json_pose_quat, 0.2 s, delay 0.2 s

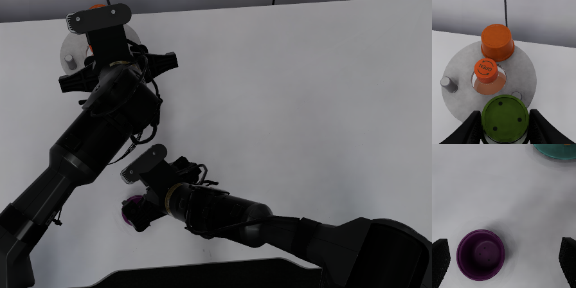R 291 101 101, 42 47 -78, 65 -75 -11, 90. L 437 119 295, 68 16 -71, 19 -98 -4, 38. Camera 31 2 947, 37 -3 -93, -8 -100 0
{"right": {"position": [0.291, 0.101, 0.101], "rotation": [0.162, -0.889, -0.313, -0.292], "gripper": 0.090}, "left": {"position": [0.437, 0.119, 0.295], "rotation": [0.056, -0.922, -0.082, -0.373], "gripper": 0.038}}

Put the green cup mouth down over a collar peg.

{"right": {"position": [0.246, 0.112, 0.092], "rotation": [0.074, -0.920, -0.329, -0.201]}, "left": {"position": [0.474, 0.115, 0.288], "rotation": [0.063, -0.898, -0.149, -0.409], "gripper": 0.026}}
